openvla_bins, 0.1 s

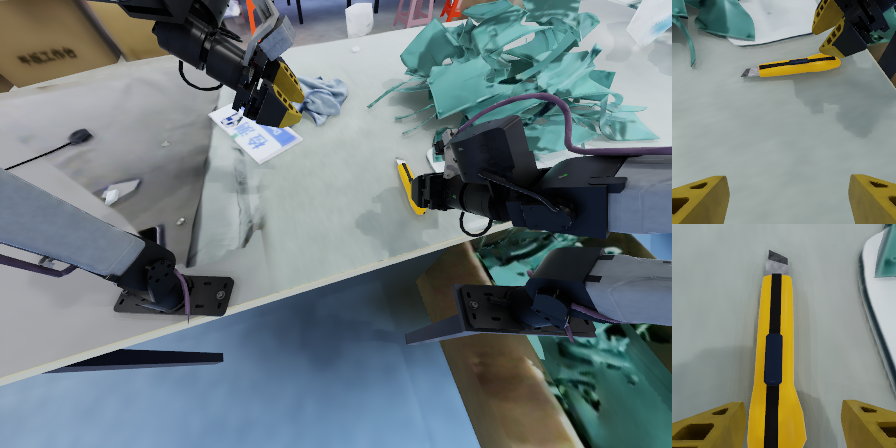R 200 -79 463, -12 -26 96, 99 -13 9, 47. L -70 -205 379, 83 31 47, -1 84 -54, 57. Camera 415, -2 -52 -85

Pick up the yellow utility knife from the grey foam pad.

128 128 128 127 128 128 127 128 128 128 128 128 128 152
